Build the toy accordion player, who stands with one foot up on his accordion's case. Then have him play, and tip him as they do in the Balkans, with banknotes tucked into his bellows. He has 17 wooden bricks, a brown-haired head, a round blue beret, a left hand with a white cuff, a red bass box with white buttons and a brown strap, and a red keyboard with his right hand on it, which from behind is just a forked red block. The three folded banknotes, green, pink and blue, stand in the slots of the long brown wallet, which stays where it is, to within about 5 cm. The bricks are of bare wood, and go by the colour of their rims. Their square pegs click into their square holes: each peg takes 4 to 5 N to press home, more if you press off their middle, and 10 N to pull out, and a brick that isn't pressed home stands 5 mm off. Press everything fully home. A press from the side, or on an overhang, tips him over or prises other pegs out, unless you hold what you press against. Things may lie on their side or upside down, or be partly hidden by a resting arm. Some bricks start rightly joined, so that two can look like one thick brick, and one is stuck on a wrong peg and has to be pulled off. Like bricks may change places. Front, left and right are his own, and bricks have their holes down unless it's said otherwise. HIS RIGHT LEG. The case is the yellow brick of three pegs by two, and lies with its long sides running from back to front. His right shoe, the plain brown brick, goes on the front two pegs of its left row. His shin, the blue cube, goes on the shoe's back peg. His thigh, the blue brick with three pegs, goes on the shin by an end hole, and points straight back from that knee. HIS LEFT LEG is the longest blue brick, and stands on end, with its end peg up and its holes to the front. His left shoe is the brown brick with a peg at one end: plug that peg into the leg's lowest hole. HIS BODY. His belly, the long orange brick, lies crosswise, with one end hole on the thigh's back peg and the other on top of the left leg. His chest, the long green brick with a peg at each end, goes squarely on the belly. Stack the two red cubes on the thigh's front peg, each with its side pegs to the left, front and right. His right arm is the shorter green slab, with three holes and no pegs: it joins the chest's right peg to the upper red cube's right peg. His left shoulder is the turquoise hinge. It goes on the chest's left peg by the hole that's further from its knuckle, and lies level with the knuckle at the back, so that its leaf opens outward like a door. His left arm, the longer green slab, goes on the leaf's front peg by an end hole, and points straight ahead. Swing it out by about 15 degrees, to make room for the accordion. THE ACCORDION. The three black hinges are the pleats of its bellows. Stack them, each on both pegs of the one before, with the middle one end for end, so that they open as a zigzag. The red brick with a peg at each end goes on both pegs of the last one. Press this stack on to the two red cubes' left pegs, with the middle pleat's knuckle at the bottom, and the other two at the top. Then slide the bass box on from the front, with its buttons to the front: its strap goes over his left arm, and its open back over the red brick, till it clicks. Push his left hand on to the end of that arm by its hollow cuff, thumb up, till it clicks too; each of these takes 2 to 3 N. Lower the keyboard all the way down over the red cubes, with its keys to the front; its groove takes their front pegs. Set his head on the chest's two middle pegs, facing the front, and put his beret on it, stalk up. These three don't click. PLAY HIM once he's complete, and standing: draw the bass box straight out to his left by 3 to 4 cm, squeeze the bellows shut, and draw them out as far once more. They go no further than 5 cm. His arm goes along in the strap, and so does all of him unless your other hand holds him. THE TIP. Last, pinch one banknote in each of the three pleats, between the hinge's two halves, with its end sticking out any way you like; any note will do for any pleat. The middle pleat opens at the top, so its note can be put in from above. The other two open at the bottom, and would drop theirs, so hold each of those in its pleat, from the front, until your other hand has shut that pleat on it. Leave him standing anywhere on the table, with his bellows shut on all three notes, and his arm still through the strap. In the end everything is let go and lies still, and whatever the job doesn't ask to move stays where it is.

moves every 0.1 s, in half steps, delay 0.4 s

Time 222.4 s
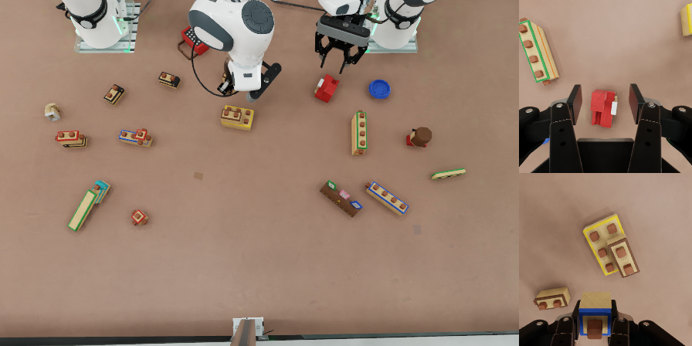C571 R485726391480597516443501418032e399614428 L558708395489595472407500537052e659601471

R519542456498468504490 L554450462514500498500
R519548453498464504490 L565448455516500497500
R519546458498470504490 L551454461513498496500
R519554464497478503490 L554452459514498498500
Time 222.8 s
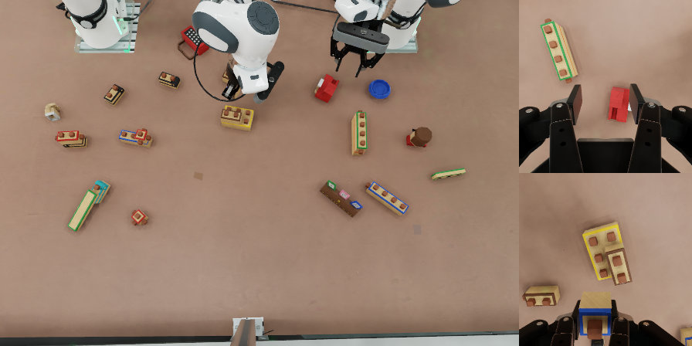C571 R486726387478597513455502411032e400616426 L567703388492597477407501536052e665604471

R517558468497484503490 L559452458514498498500
R517564471497486503490 L566448451516498497500
R518558473496488501490 L554456459511498498500e496498498
R521558473496490501490 L554454459513498496500e489494497
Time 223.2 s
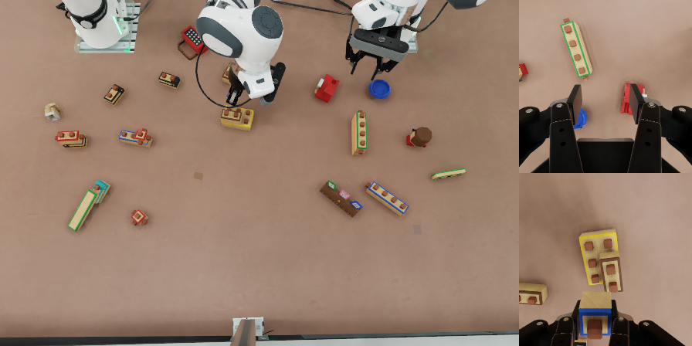C571 R486729384476597510467502406032e402618425 L575698383494599484407500536052e667605471

R520556474496492501490 L553458460512498495500
R518556473494492500490 L553460457513498494500
R518550473494492500490 L540468461509498495500
R517544474494494500490 L534474463509498495500
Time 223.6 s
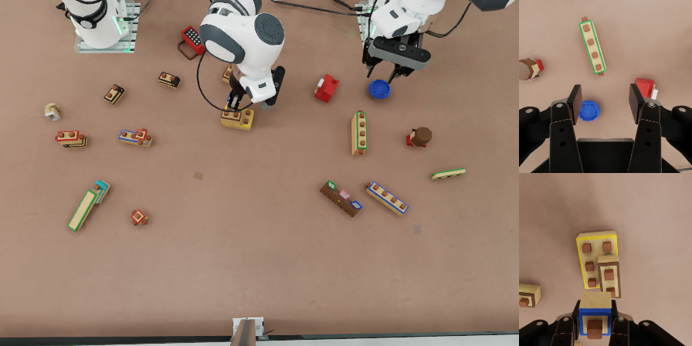C571 R486733384475596510470502405032e403620423 L584693377495599490407499536052e668606470

R515538475494494500490 L529478466507498493500
R515534475494494500490 L526480469509498492500
R515534475494494500490 L523482471507498493500
R515534475494494500490 L517484474506498492500
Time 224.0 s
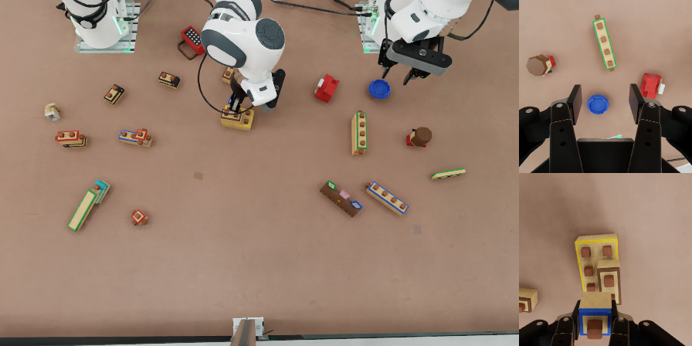C571 R486736384475596510471502404032e403622422 L591688373496600494407498535052e669606470

R515534475494494500490 L514484477505498493500
R515534475494494500490 L512484478506498495500
R514530479497494500490 L512484478506498495500
R512522486 L514484477506498495500
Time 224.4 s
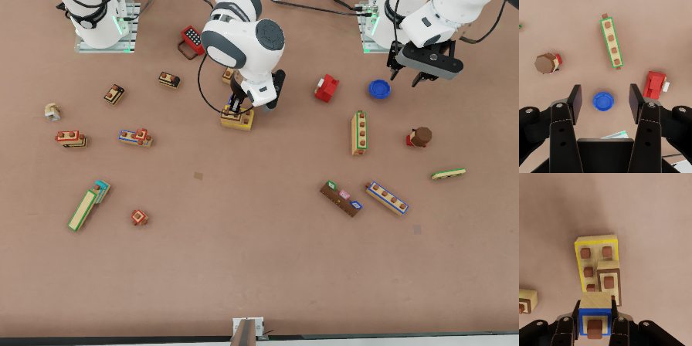C571 R487736384475596510471502404032e404622422 L595686371497600497406498535052e668605469

R509512492 L511486479506498495500
R505502493 L505488482504498496500
R502496496 L501490486503500494500
R500494497 L499492487
